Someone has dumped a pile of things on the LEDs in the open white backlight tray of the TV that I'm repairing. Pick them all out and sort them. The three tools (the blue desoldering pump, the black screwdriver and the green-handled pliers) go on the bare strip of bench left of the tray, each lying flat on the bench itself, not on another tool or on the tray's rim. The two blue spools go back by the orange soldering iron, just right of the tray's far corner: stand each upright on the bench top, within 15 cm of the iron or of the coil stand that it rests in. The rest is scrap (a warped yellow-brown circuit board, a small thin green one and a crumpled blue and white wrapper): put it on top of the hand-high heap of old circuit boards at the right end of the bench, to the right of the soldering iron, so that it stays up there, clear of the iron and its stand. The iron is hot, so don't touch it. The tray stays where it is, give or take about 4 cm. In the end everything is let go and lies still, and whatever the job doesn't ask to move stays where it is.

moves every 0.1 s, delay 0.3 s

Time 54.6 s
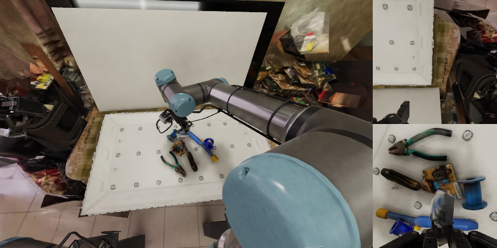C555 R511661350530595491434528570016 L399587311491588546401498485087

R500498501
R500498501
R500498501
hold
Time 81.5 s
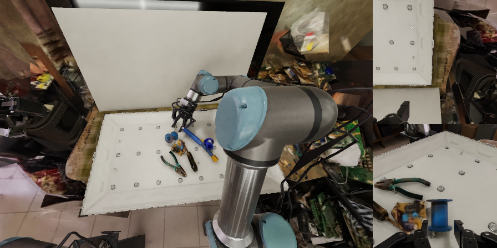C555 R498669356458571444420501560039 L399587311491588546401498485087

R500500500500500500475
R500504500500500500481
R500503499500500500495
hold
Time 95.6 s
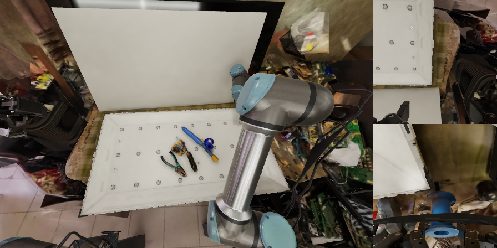C555 R633670415574567492511500599050 L399587311491588546401498485087

R500510500500499500520
R500506500500500500520
R500503499500500500520
R500502499500500500520
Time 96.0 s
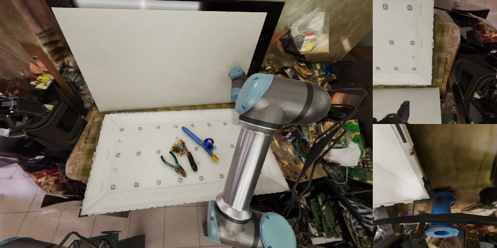C555 R633674415574567492511500599050 L399587311491588546401498485087

R500501499500500500506
hold
hold
hold
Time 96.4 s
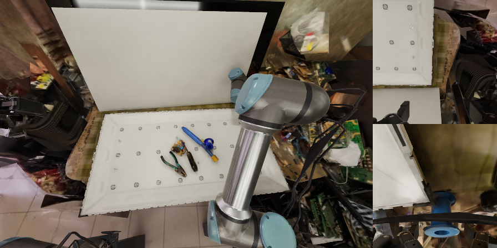C555 R633675415574567492510500599070 L399587311491588546401498485087

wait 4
R499493500
R498487500
R498481500
R497477501
R497475501
R494475501501500500518
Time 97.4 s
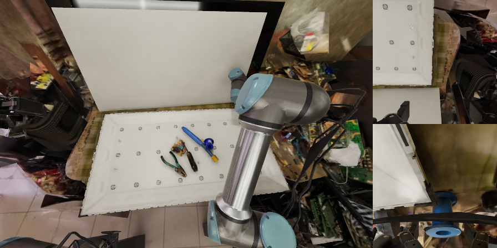C555 R633675414574567492510501599070 L399587311491588546401498485087

R492475501501500500518
R489475500501500500518
R488476500501500500518
R490481500501500500509
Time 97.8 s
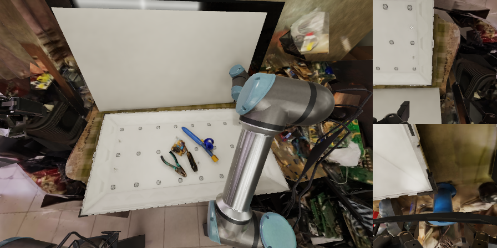C555 R633670414574567492510501599070 L399587311491588546401498485087

R493486501
R495491501
R497495502
R498496502
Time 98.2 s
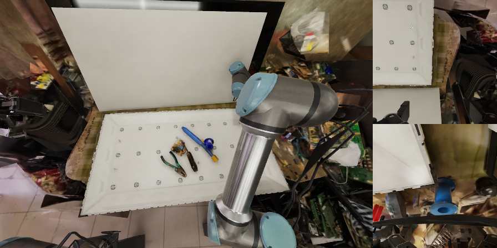C555 R631665413574567492511501599087 L399587311491588546401498485087

R498497502
R499498501
R499498501
hold
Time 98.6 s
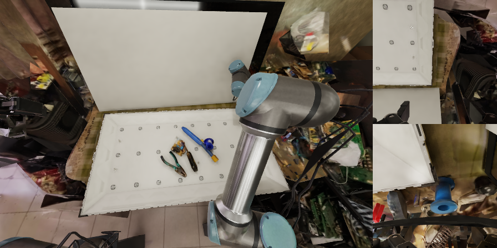C555 R630663414574567492511500599087 L399587311491588546401498485087

hold
hold
hold
hold
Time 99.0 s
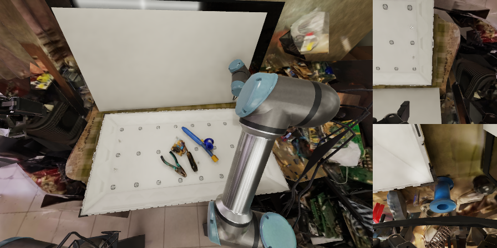C555 R630663414574567492511500599087 L399587311491588546401498485087

L502501501500501500500
L506504505499504501500
L514510511498509502500
L524517517496516504500
L535524524494523506500
L546532529493530507500
L557539533491537508500
L567546534491542509500
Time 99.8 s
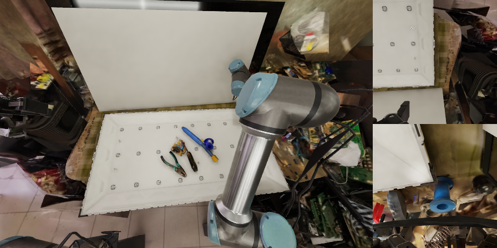C555 R629663414574567492511500599087 L401588313493589546400496492087

L576552534490548510500
L585558531490552511500
L592564527490556511500
L598569521490560511500
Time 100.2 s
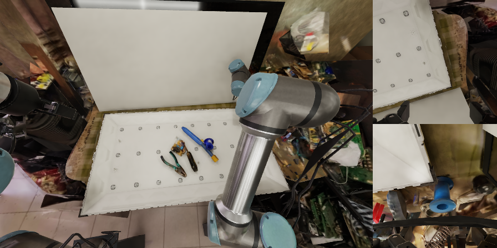C555 R629663414574567492511500599087 L414597321499591541403490521087

L602573514490562510500
L604576506490564509500
L605577497491565508500
L604578488491565507500
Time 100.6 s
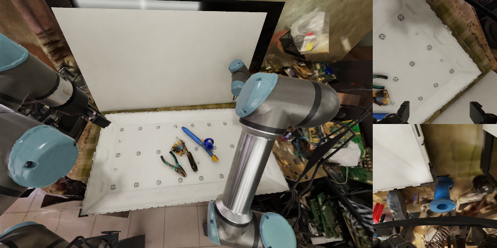C555 R629663414574567492510500599087 L435612328507595531423485562087

L601579480492565506500
L596578473492564505500
L590576467493562504500
L582573462493559503500
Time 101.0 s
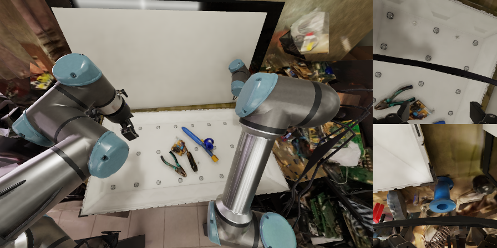C555 R629663414574567492510500599087 L460630329514598517467488594087

L574568459494555502500
L565563458494551501500
L557557458495546501500
L548550461495540500500
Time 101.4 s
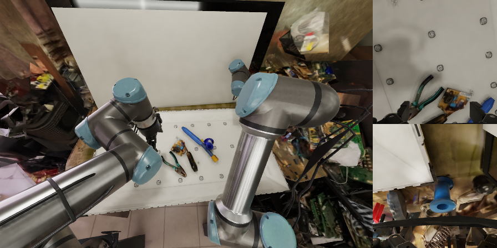C555 R630663414574567492511500599087 L483648322515599503519494598087

L539543465496534500500
L530534471496527500500
L521525478497520500500
L513516485498513500500
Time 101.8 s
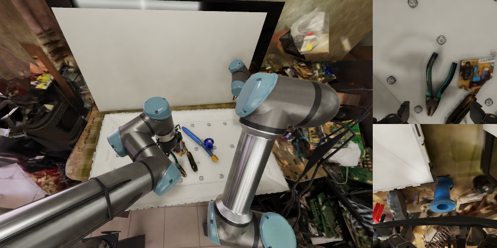C555 R630663414574567492511500599087 L497662313514599493556498583087

L507509491499507500500
L503505495499504500500
L501503498
L500502499
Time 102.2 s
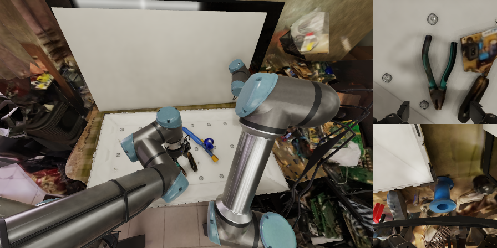C555 R630663414574567492511500599087 L503668307512599488570500571087

hold
hold
hold
hold
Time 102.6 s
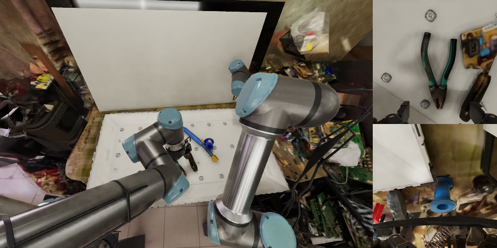C555 R630663414574567492511500599087 L504669307512598487572500570087

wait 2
L501506500501500500468
L501511501501500500468
L501514501501500500468
L500518500
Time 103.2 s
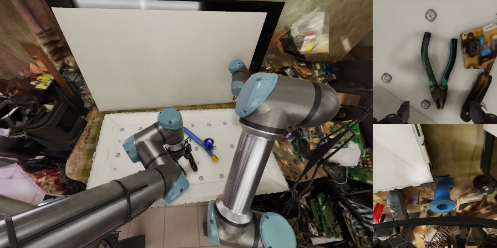C555 R630663414574567492511500599087 L504670307512598487572501569087

L500521500500500500484
L500519500
L500521500
L500522500
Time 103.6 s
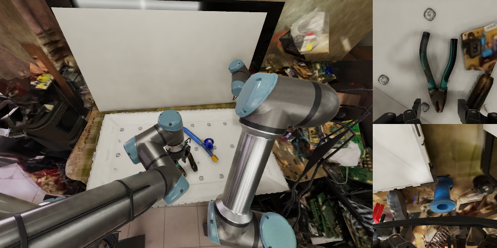C555 R630663414574567492511500599087 L504672307512598488572500570056

L499520500
L499519500
L499519500
L500519500
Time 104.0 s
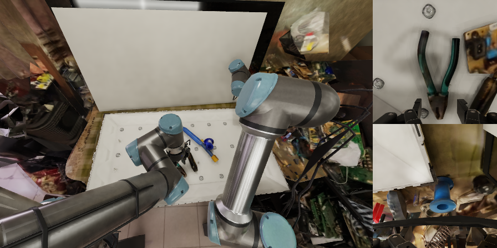C555 R630663414574567492511500599087 L504677307512598487572500570056

L500519500
L500515500
L500510500
L499506500500500500460
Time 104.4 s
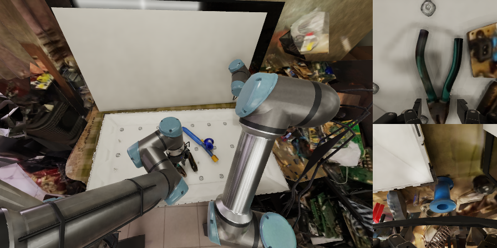C555 R630663414574567492511500599087 L504682307512598487572500570056

L499503500500500500460
L499502500500500500460
hold
L500501500500500500460
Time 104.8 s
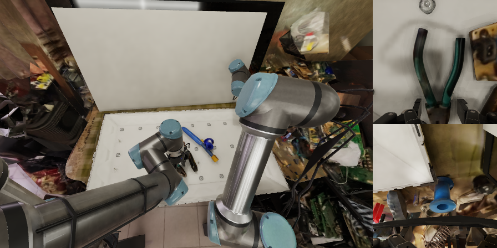C555 R630663414574567492511500599087 L504685307512598487572500570055

L500500499500500500461
L500500499500500500461
L500500499500500500461
hold
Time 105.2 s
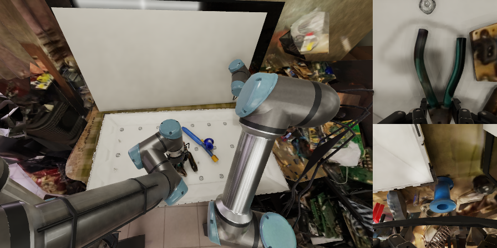C555 R630663414574567492511500599087 L504685307512598487572500570039

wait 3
L500494499
L500488499
L500487499
L501481500
L502478501
L502476501
L502478501
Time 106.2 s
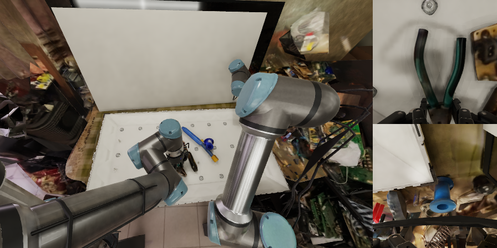C555 R630663414574567492511500599087 L503683307512598487572500570039

L501477501
L501476501
L501477501
L501482501500498500490
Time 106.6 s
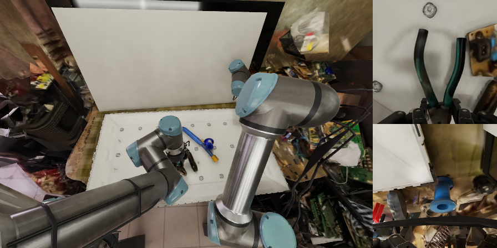C555 R630663414574567492511500599087 L503679307512598487572500570039

L501487501500496500490
L501492501500496500490
L501494501500497500490
L502496501
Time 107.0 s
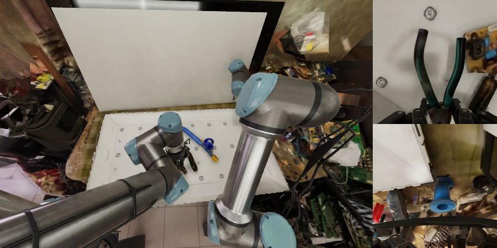C555 R630663414574567492511500599087 L503674307512598487572500570039

L502496501
L502497501
L501497500
L501498500
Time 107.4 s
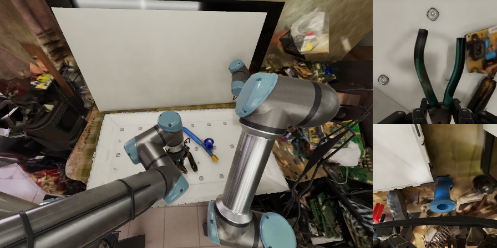C555 R630663414574567492511500599087 L503673307512598487570501572039

hold
hold
hold
L499501503500498500490
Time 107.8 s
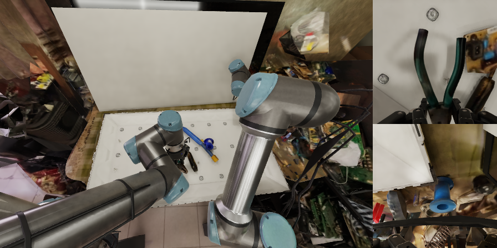C555 R630663414574567492511500599087 L504672307512598487569501572039

L495500511500493501490
L488500524500486501490
L479499540500476502490
L468499556500466502490
L456498571501457503490
L442498584501448503490
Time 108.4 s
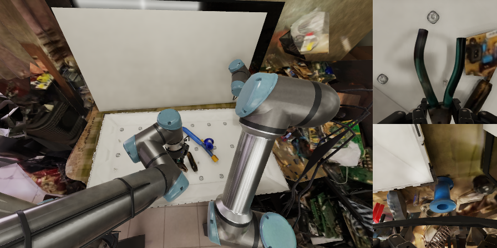C555 R630663414574567492511500599087 L503672309513599488566501575039

L427497594501440503490
L411498601501434503490
L427499578500448502490
L415499579500444502490
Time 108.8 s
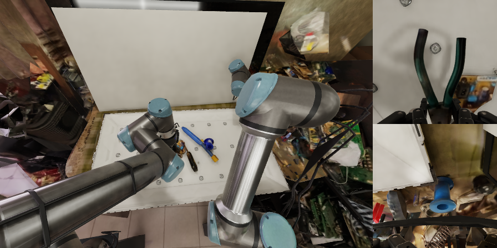C555 R630663414574567492511500599087 L493671325514599493537501593039

L402499579501441501490
L419499562501452501490
L402499565501446501490
L387500564501441500490
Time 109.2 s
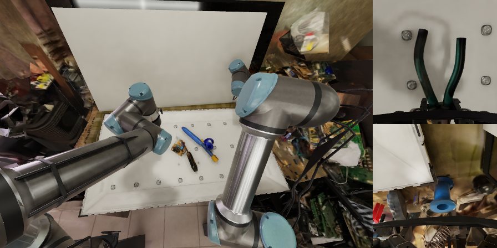C555 R630663414574567492511500599087 L474670346513599500489501599039

L407500550501453500490
L391501549501447500490
L379501545501444500490
L402501534501455500490
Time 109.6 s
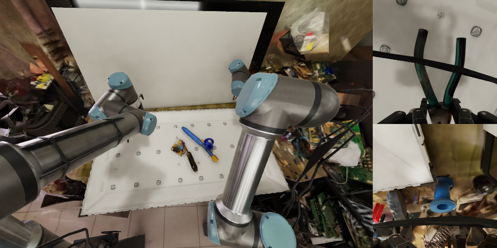C555 R630663414574567492511500599087 L451670362511599507446500584039

L390501532501452499490
L384502526502450499490
L377502522502448499490
L376502517503449499490
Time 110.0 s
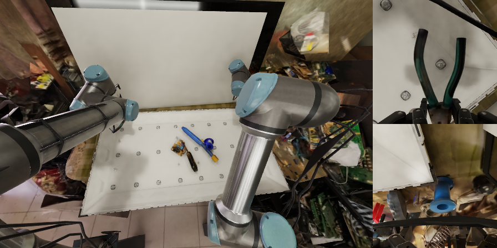C555 R630663414574567492511500599087 L425669373507599512416499554039

L386502511502454499490
L404502506502462499490
L429502502502472499490
L454502500501482499490
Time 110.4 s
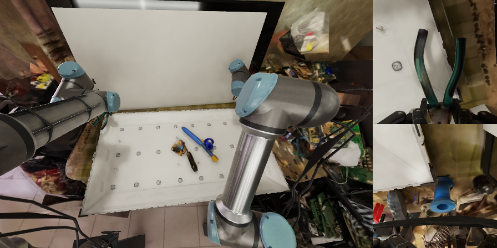C555 R630663414574567492511500599087 L398669378502599515401499516039

L473502499501489500490
L485503499500494500490
L492503500
L496503500
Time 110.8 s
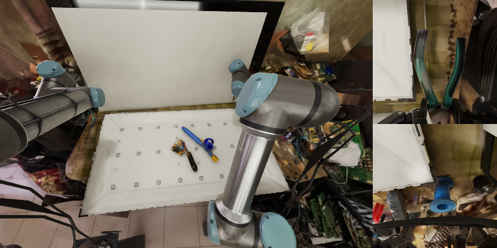C555 R630663414574567492511500599087 L379669379498599517401500490039

L497502500
L498502499
hold
hold
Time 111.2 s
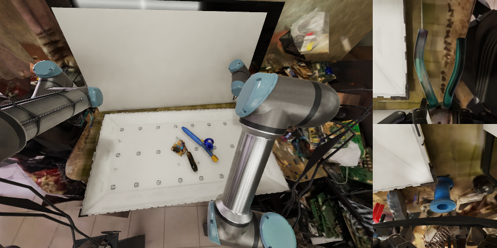C555 R630663414574567492511500599087 L376670379498598517401500486039

hold
hold
hold
L501505503
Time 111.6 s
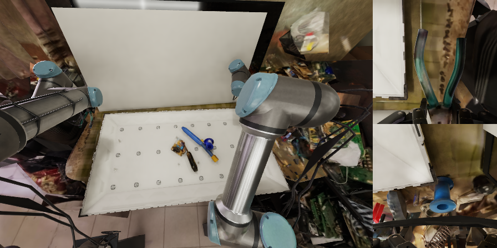C555 R630663414574567492511500599087 L376670379498599517401500486039

L502510506
L502515509
L502518512
L502515511
L502516509
L502517508
L501518506
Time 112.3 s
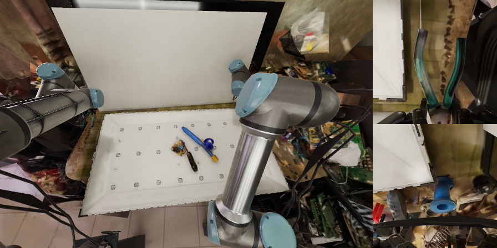C555 R630663414574567492511500599087 L376673380498599517401500486039

L501520505
L501521504
L501519502
L501519501
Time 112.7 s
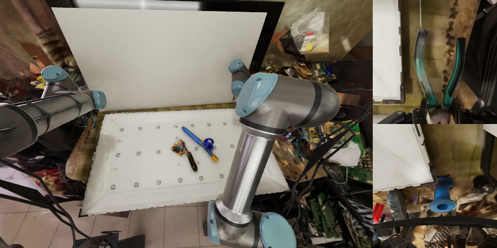C555 R630663414574567492511500599087 L376678382498599517401500486039

L501518500
L501513500500500500514
L501509500500500500510
L501505500500500500510
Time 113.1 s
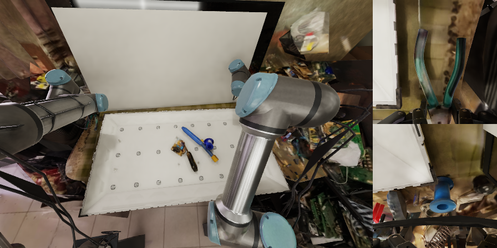C555 R630663414574567492511500599087 L376682383498599517401500486039

L501503500500500500510
L501502500500500500505
hold
hold
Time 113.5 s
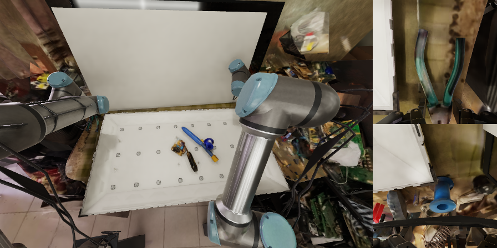C555 R630663414574567492511500599087 L376685383498599517401500486046

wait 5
L500493500
L500487500
L500481500
L500480502
L500478500
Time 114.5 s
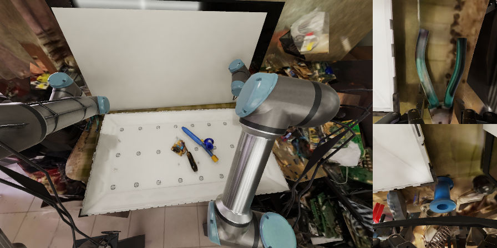C555 R630663414574567492511500599087 L377685382498599517401500486049

L500477499
L500476497
L500474496
L501474495
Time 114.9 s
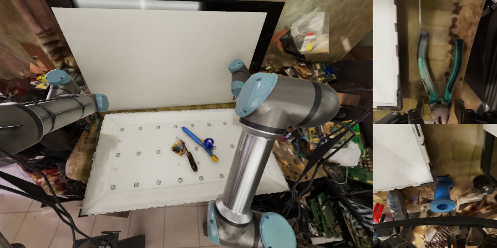C555 R630663414574567492511500599087 L377681382498599516401500486049

L501476496
L501477495
L501477494
L501479494
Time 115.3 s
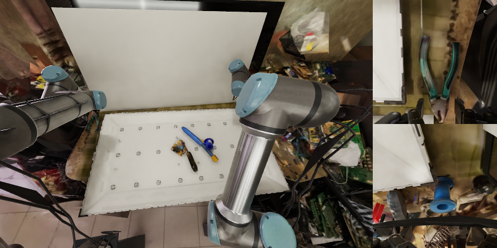C555 R630663414574567492511500599087 L377676381498599516401500486049

L501484495
L500489496
L500493498
L500496499
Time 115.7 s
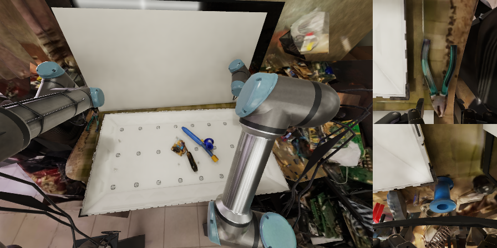C555 R630663414574567492511500599087 L377671380498599517401500486049

L500497499
L500498499
hold
hold
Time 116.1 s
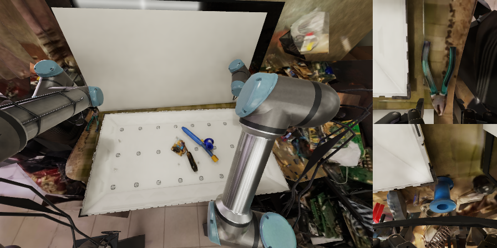C555 R630663414574567492511500599087 L377669379498599517401500486049

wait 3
R498501500499499500500
R493501499498497501500
R485502498496494503500
R474503497493490505500
R462502496491485507500
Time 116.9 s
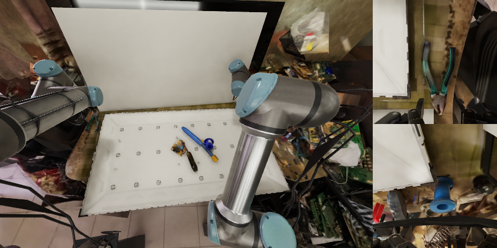C555 R630663414574567492510500599087 L377669379498599517401500486049

R451503494488480509500
R440504491486476511500
R431504488484471513500
R422505485482467514500
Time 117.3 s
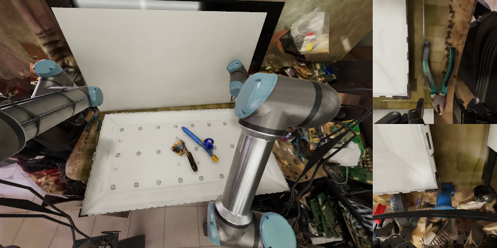C555 R624664413572569494503505600087 L377669379498599517401500486049

R414505481480463515500
R407506476479459515500
R401506471479455515500
R397506465478452516500
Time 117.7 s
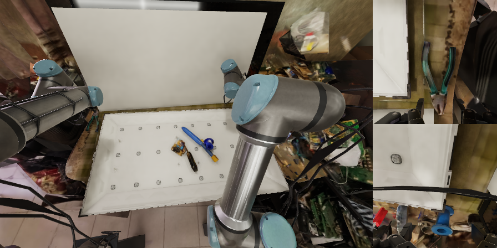C555 R609665411565576500479517596087 L377669379498599517401500486049

R393506459479449516500
R392505453479447516500
R391505448480445515500
R392504443481444515500
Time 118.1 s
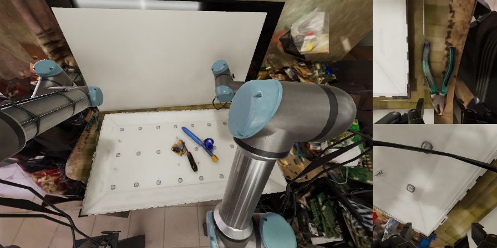C555 R585666404553584507444529578087 L377669379498599517401500486049

R394504438483443514500
R397503434484442514500
R401502431486443513500
R406502428487443513500
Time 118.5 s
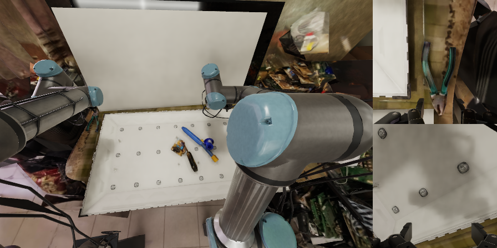C555 R560667392537592512413530540087 L377669379498599517401500486049

R411501427489445512500
R418501427491447512500
R425500428493450511500
R432500430494453511500
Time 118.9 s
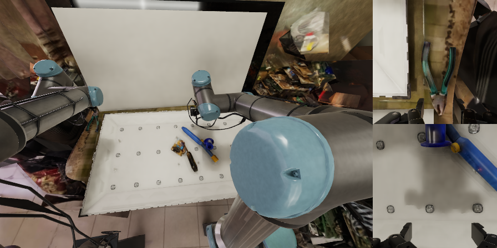C555 R536668376520597514403521491087 L377669379498599517401500486049

R440499434495457510500
R448499439496461509500
R456499446497466508500
R464499453498471507500
